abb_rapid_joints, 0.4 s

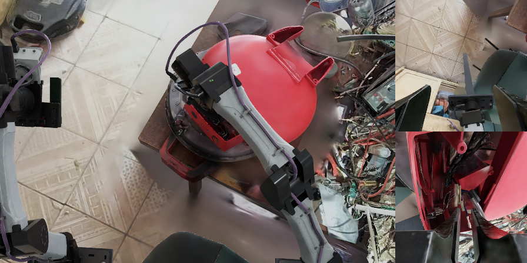R joints 42 131 136 -86 14 -12, 359 -59 164, 27 -8 -96, 76 -60 26, 15. L joints 10 86 109 -88 6 10, 273 348 306, 44 -3 -90, -2 -100 3, 87. Camera -120 -18 1306, 35 2 -94, 6 -100 0
T_ROB_R: MoveAbsJ [41.5,131.3,136.2,-86.1,13.8,-12.1], vmax, fine, tool0;
T_ROB_R: g_MoveTo 14.6;
T_ROB_L: MoveAbsJ [10.3,86.2,109.4,-88.2,6.2,9.7], vmax, fine, tool0;
T_ROB_L: g_MoveTo 87.0;

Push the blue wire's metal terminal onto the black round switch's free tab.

T_ROB_R: MoveAbsJ [41.3,131.3,136.1,-87.6,13.9,-11.8], vmax, fine, tool0;
T_ROB_R: g_MoveTo 13.9;
